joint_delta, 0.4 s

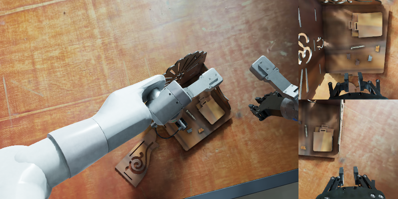R joints -9 54 -25 -98 33 40 14, 343 -288 116, 35 24 -91, 57 -82 0, 21. L joints -48 5 92 -67 -66 59 14, 354 -66 85, 10 -16 -98, -87 -49 -1, 20. Camera 143 44 1075, 26 -5 -96, -17 -98 0

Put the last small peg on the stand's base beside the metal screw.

R500500500500500500500501 L518596458319397557637501
